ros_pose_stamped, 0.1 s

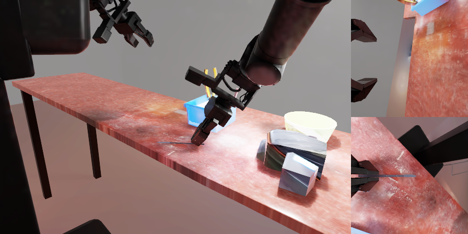R 256 -183 11, -37 36 -86, 69 73 1, 6. L 335 187 232, 67 5 -74, -18 98 -11, 71. Camera -224 -650 337, 60 71 -37, 76 -65 0
right_pose: {position: {x: 0.2557, y: -0.1834, z: 0.0113}, orientation: {x: -0.354, y: -0.896, z: -0.102, w: 0.248}}
right_gripper: {position: 0.0060}
left_pose: {position: {x: 0.3354, y: 0.1871, z: 0.2318}, orientation: {x: -0.106, y: 0.927, z: -0.017, w: 0.359}}
left_gripper: {position: 0.0712}

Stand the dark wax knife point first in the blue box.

right_pose: {position: {x: 0.2556, y: -0.1832, z: 0.0166}, orientation: {x: -0.354, y: -0.896, z: -0.102, w: 0.248}}
right_gripper: {position: 0.0000}
left_pose: {position: {x: 0.3353, y: 0.1870, z: 0.2317}, orientation: {x: -0.106, y: 0.927, z: -0.016, w: 0.359}}
left_gripper: {position: 0.0717}
